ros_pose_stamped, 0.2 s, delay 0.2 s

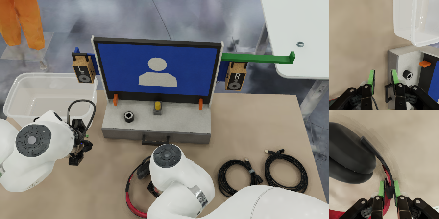R 342 -52 23, 1 0 -100, -44 -90 0, 15. L 481 220 170, 47 -1 -88, 88 -3 47, 31. Camera 24 -54 1009, 58 2 -82, 3 -100 0
right_pose: {position: {x: 0.3421, y: -0.0522, z: 0.0233}, orientation: {x: 0.974, y: -0.226, z: 0.003, w: 0.001}}
right_gripper: {position: 0.0151}
left_pose: {position: {x: 0.4806, y: 0.2199, z: 0.1701}, orientation: {x: 0.695, y: 0.676, z: 0.171, w: 0.175}}
left_gripper: {position: 0.0306}

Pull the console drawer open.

right_pose: {position: {x: 0.3402, y: -0.0521, z: 0.0663}, orientation: {x: 0.974, y: -0.227, z: 0.002, w: 0.002}}
right_gripper: {position: 0.0003}
left_pose: {position: {x: 0.4807, y: 0.2199, z: 0.1700}, orientation: {x: 0.696, y: 0.676, z: 0.171, w: 0.175}}
left_gripper: {position: 0.0303}
